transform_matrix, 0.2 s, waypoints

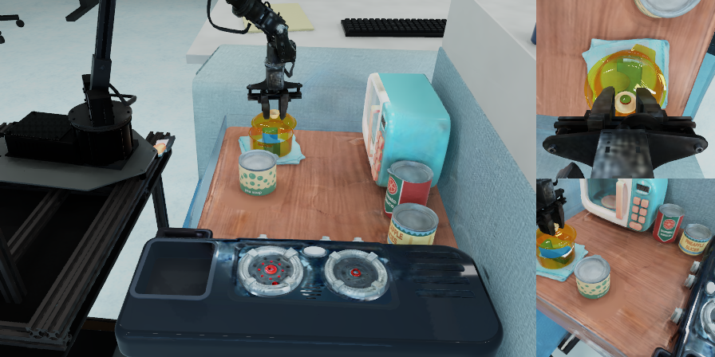R 265 158 93, -1 0 -100, -97 -23 1, 22. Camera 359 -663 520, -10 81 -58, 99 13 0
matrix: 0.231 -0.973 -0.009 0.265 -0.973 -0.231 -0.001 0.158 -0.001 0.009 -1.000 0.093; gripper: 0.022

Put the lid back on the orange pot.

matrix: 0.234 -0.972 0.014 0.260 -0.972 -0.234 0.007 0.161 -0.003 -0.015 -1.000 0.094; gripper: 0.000
